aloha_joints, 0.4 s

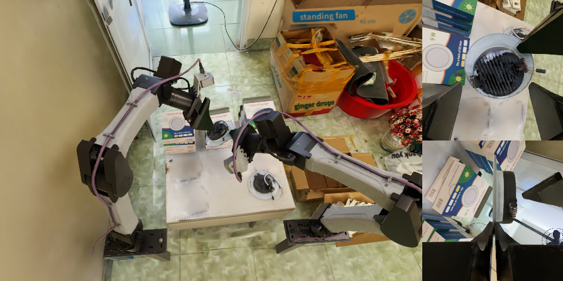R joints 43 72 55 -20 -13 -100, 281 -39 222, 40 70 -59, 30 50 81, 3. L joints -23 106 102 -56 52 26, 330 36 243, -3 -85 -53, -89 -22 39, 87. Camera -131 41 896, 51 -1 -86, -6 -100 -2
[-0.397, 1.857, 1.778, -0.974, 0.908, 0.461, 0.99, 0.759, 1.255, 0.956, -0.349, -0.235, -1.739, 0.03]

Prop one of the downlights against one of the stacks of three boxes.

[-0.363, 1.809, 1.826, -1.150, 0.764, 0.757, 1.00, 0.672, 1.229, 1.048, -0.632, -0.259, -1.625, 0.01]
